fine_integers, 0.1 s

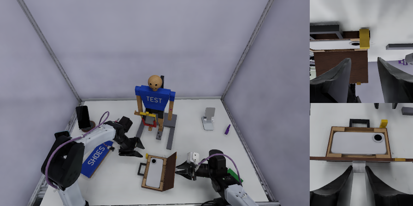R 170 -132 104, 22 95 -22, 98 -22 2, 20. L 283 58 71, -9 -42 -90, 98 -20 0, 41. Camera -79 -18 836, 69 -1 -72, -2 -100 0
16997,-13182,10356,-15388,-12577,-12592,2004,28297,5759,7136,21860,17837,-4909,4130

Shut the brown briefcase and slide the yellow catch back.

17008,-13175,10382,-15380,-12581,-12601,1339,28357,5687,6908,21919,17821,-4856,4034
